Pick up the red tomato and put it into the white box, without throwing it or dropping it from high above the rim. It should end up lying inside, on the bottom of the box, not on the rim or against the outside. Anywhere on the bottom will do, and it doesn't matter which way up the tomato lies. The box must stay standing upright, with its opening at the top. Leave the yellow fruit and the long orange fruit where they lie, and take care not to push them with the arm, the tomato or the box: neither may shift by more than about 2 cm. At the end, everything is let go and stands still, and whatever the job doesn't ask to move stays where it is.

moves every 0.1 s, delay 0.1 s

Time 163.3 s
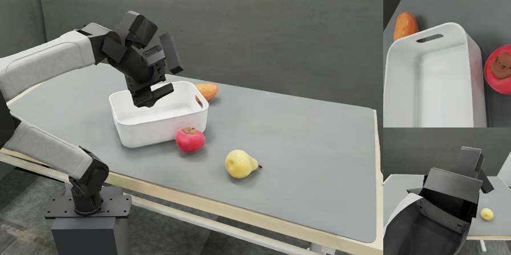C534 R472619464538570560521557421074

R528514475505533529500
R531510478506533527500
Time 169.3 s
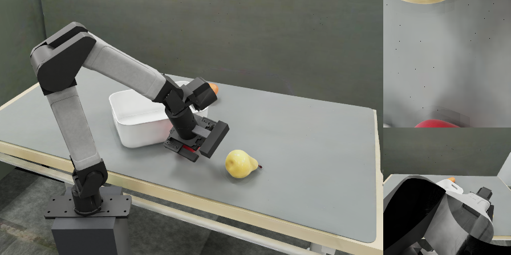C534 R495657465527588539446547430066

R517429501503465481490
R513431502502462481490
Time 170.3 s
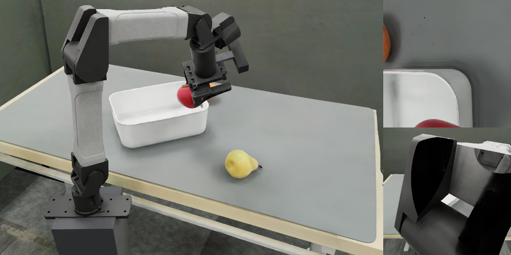C534 R499627480508587549531544416066

R487489542499465487490
R483490540499465486490
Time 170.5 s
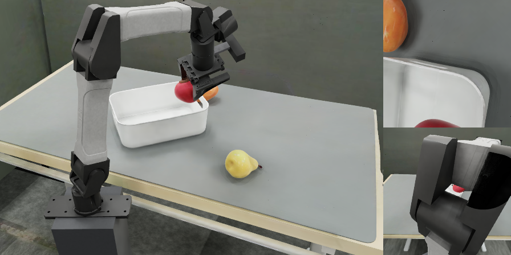C534 R496627487502588548548541422066

R477493534499466486490
R474495529499466486490
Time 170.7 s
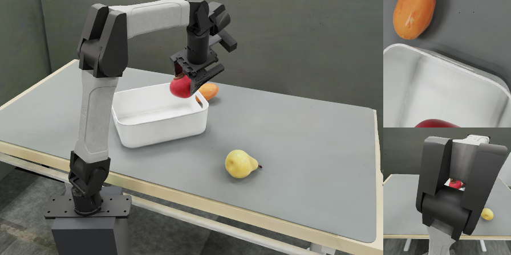C534 R492628494497589546563538432066

R470500522499466487490
R470504518499466487490
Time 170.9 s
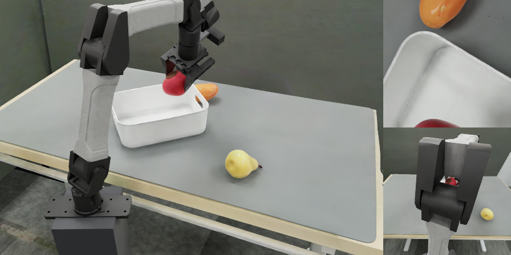C534 R486629498493590544576533444066

R474513514498466487490
R478523511497466487490
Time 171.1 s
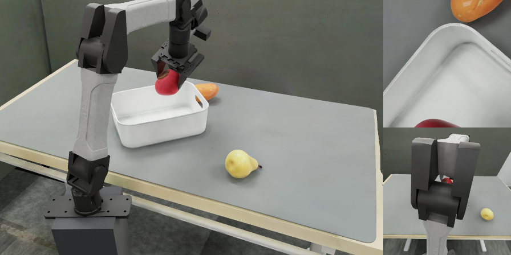C534 R480630502491590542587528458066

R486534508496468489490
R492540505496471490490
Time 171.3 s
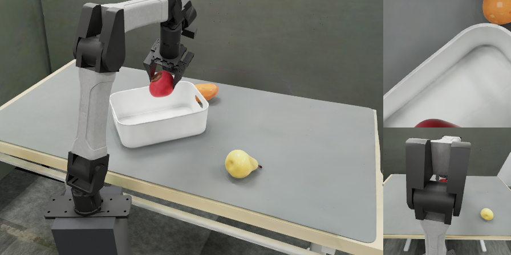C534 R475634504489592538594523474066

R498540503498479492490
R500538501499486495490
